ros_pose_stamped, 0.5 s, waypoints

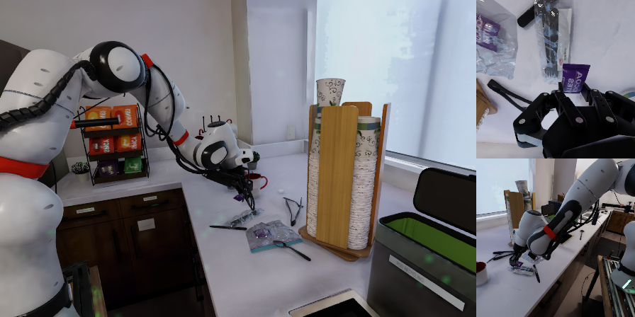R 673 195 92, 35 8 -93, -14 99 3, 39. Camera 130 -562 511, 55 79 -27, 81 -58 -5
pose: {position: {x: 0.6728, y: 0.1945, z: 0.0922}, orientation: {x: -0.066, y: 0.981, z: 0.026, w: 0.180}}
gripper: {position: 0.0393}

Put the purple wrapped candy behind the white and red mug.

pose: {position: {x: 0.7492, y: 0.3098, z: 0.0540}, orientation: {x: 0.014, y: 0.985, z: -0.002, w: 0.170}}
gripper: {position: 0.0000}
